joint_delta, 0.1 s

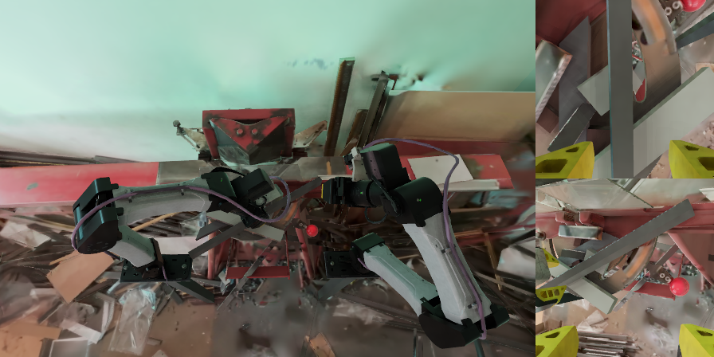R joints 23 41 61 -76 -14 26, 132 -211 243, 41 43 -80, 12 -90 -42, 55. L joints -68 89 62 -43 -2 -7, 138 -4 105, 17 -31 -94, -86 -51 1, 42. Camera -183 -44 919, 47 1 -88, -2 -100 -2

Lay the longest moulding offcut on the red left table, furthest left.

R500500500500500500499 L500505499508484505499
